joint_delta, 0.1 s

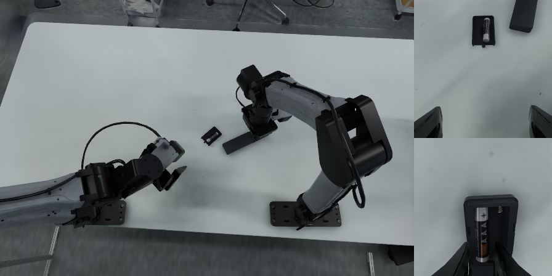R joints 27 102 62 -53 -1 91, 252 -177 24, -7 -2 -100, -90 -44 7, 21. L joints -71 58 23 -11 -17 -17, 140 66 86, 50 -52 -69, -73 -69 -1, 70. Camera -50 -30 817, 33 0 -94, 1 -100 0

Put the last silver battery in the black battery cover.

R501501504499499500499
